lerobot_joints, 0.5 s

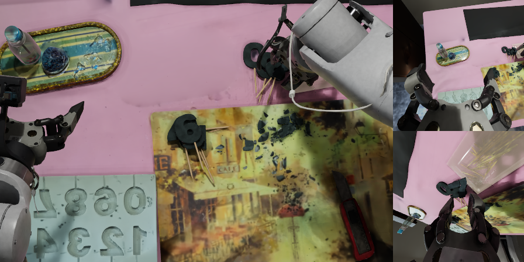R joints -6 -65 -18 -55 77 52 14, 527 -173 48, 11 14 -98, -73 -66 -18, 34. L joints 89 -84 -92 -127 77 -7 -63, 458 228 236, 81 -16 -57, -18 -98 1, 121. Camera 218 12 1163, 18 -2 -98, -8 -100 0
{"right_j1.pos": -5.6, "right_j2.pos": -65.1, "right_j3.pos": -17.7, "right_j4.pos": -55.2, "right_j5.pos": 77.2, "right_j6.pos": 52.4, "right_j7.pos": 14.2, "right_grip.pos": 28, "left_j1.pos": 88.9, "left_j2.pos": -84.5, "left_j3.pos": -92.2, "left_j4.pos": -126.7, "left_j5.pos": 77.0, "left_j6.pos": -7.2, "left_j7.pos": -63.1, "left_grip.pos": 100}

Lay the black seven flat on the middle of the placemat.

{"right_j1.pos": -4.5, "right_j2.pos": -68.3, "right_j3.pos": -25.2, "right_j4.pos": -51.5, "right_j5.pos": 81.9, "right_j6.pos": 47.9, "right_j7.pos": 15.4, "right_grip.pos": 28, "left_j1.pos": 88.9, "left_j2.pos": -84.5, "left_j3.pos": -92.2, "left_j4.pos": -126.7, "left_j5.pos": 77.0, "left_j6.pos": -7.2, "left_j7.pos": -63.1, "left_grip.pos": 100}
